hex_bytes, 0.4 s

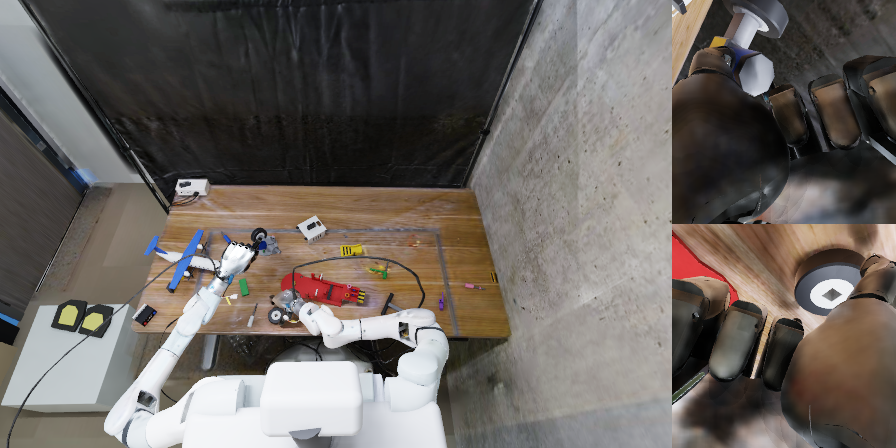R -198 1348 474, -24 97 -9, 37 1 -93, 75, tips -37 -119 241, -35 -208 242, -7 -144 142, 13 -146 138, 32 -150 128. L -264 1122 641, 26 58 77, 21 -81 54, 30, tips -33 149 232, -35 190 233, -12 152 144, 5 158 133, 24 162 123. Camera 1373, 2 83 55, 100 -2 0

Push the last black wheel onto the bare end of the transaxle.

8018068848008008002F6800800800800800800800800800800800800800800800800800800800800800FFF800800800800800800800800800800800800800800800
